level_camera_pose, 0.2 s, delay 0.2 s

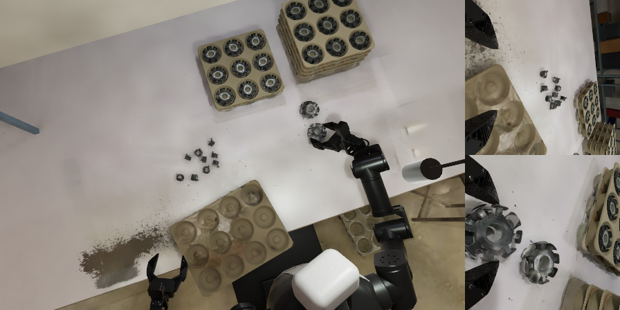R 395 1427 391, -51 70 50, 70 0 72, 86. L -241 1283 -143, 6 57 82, 100 -1 -7, 92. Camera 1464, 0 98 19, 100 0 0
R599857348449570550570500572086 L440821214506557582600499493092

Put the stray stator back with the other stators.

R599858347449570549570500572092
